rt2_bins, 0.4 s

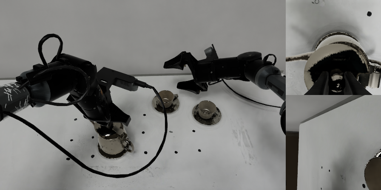R 569 -99 122, 37 83 -41, 7 -47 -88, 100. L 396 100 126, 22 -11 -97, -47 -88 -1, 16. Camera 16 3 620, 69 0 -72, -2 -100 -2

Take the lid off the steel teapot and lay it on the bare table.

0 128 128 128 128 128 128 0 127 178 128 127 127 155 255
